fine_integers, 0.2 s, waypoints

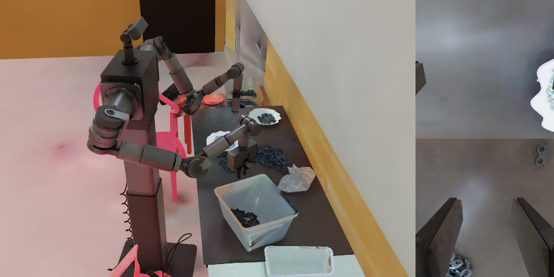R 503 -56 65, 1 0 -100, -67 -74 -1, 29. L 444 420 100, -5 0 -100, 0 -100 0, 80. Camera 499 -1560 1294, -9 82 -56, 99 10 0
50309,-5619,6505,-29243,11228,-155,2929,44387,42022,9978,-31390,-77,744,7989

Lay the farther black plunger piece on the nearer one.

49570,-10822,3053,-29287,11134,-141,2813,44387,42024,9978,-31392,-100,745,7989
